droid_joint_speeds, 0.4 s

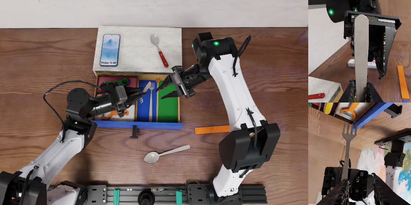R joints 10 112 107 -91 -55 63, 321 -53 244, -22 79 -57, -87 -42 -25, 24. L joints -18 83 37 46 56 6, 318 11 260, 32 -95 -1, -94 -31 -13, 10. Camera 75 -21 866, 32 -1 -95, -1 -100 1

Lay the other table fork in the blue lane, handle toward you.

[0.03, -0.02, -0.18, 0.34, -0.11, 0.24, 0.74, 0.00, -0.01, 0.01, -0.02, 0.00, 0.00, 1.00]
